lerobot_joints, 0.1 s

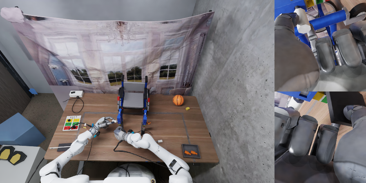R joints -32 -27 -48 -120 -124 51 16, 499 87 116, 88 -6 -48, -7 -100 0, 6, tips -49 -149 229, -47 -162 229, -25 -138 135, -4 -141 131, 14 -147 123. L joints 35 61 58 -84 -63 -25 -16, 551 153 171, -6 -100 -1, 88 -5 -47, 16, tips -58 150 218, -59 178 220, -30 148 124, -9 149 120, 11 155 112. Camera -74 -9 1244, 67 -3 -74, -1 -100 3
{"right_j1.pos": -32.1, "right_j2.pos": -27.4, "right_j3.pos": -47.8, "right_j4.pos": -120.5, "right_j5.pos": -124.1, "right_j6.pos": 51.1, "right_j7.pos": 15.9, "right_grip.pos": 6, "right_thumb_x.pos": -48.7, "right_thumb_y.pos": -148.7, "right_thumb_z.pos": 229.5, "right_index_x.pos": -46.6, "right_index_y.pos": -161.6, "right_index_z.pos": 229.3, "right_middle_x.pos": -25.1, "right_middle_y.pos": -138.3, "right_middle_z.pos": 135.0, "right_ring_x.pos": -4.5, "right_ring_y.pos": -140.7, "right_ring_z.pos": 131.1, "right_little_x.pos": 14.5, "right_little_y.pos": -147.3, "right_little_z.pos": 122.9, "left_j1.pos": 34.6, "left_j2.pos": 61.0, "left_j3.pos": 57.9, "left_j4.pos": -83.5, "left_j5.pos": -63.5, "left_j6.pos": -24.7, "left_j7.pos": -15.8, "left_grip.pos": 17, "left_thumb_x.pos": -57.8, "left_thumb_y.pos": 149.8, "left_thumb_z.pos": 217.6, "left_index_x.pos": -58.7, "left_index_y.pos": 177.7, "left_index_z.pos": 220.1, "left_middle_x.pos": -30.1, "left_middle_y.pos": 147.7, "left_middle_z.pos": 123.5, "left_ring_x.pos": -9.0, "left_ring_y.pos": 148.9, "left_ring_z.pos": 120.1, "left_little_x.pos": 10.5, "left_little_y.pos": 154.8, "left_little_z.pos": 112.4}

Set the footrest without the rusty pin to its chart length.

{"right_j1.pos": -32.1, "right_j2.pos": -27.4, "right_j3.pos": -47.8, "right_j4.pos": -120.5, "right_j5.pos": -124.1, "right_j6.pos": 51.2, "right_j7.pos": 16.0, "right_grip.pos": 0, "right_thumb_x.pos": -48.7, "right_thumb_y.pos": -148.5, "right_thumb_z.pos": 229.6, "right_index_x.pos": -46.6, "right_index_y.pos": -161.6, "right_index_z.pos": 229.3, "right_middle_x.pos": -25.1, "right_middle_y.pos": -138.4, "right_middle_z.pos": 134.9, "right_ring_x.pos": -4.5, "right_ring_y.pos": -140.7, "right_ring_z.pos": 131.1, "right_little_x.pos": 14.5, "right_little_y.pos": -147.3, "right_little_z.pos": 122.9, "left_j1.pos": 34.6, "left_j2.pos": 61.2, "left_j3.pos": 57.9, "left_j4.pos": -83.2, "left_j5.pos": -63.8, "left_j6.pos": -24.8, "left_j7.pos": -16.1, "left_grip.pos": 0, "left_thumb_x.pos": -57.8, "left_thumb_y.pos": 149.8, "left_thumb_z.pos": 217.6, "left_index_x.pos": -58.7, "left_index_y.pos": 177.6, "left_index_z.pos": 220.1, "left_middle_x.pos": -30.1, "left_middle_y.pos": 147.7, "left_middle_z.pos": 123.5, "left_ring_x.pos": -9.0, "left_ring_y.pos": 148.9, "left_ring_z.pos": 120.1, "left_little_x.pos": 10.5, "left_little_y.pos": 154.8, "left_little_z.pos": 112.4}
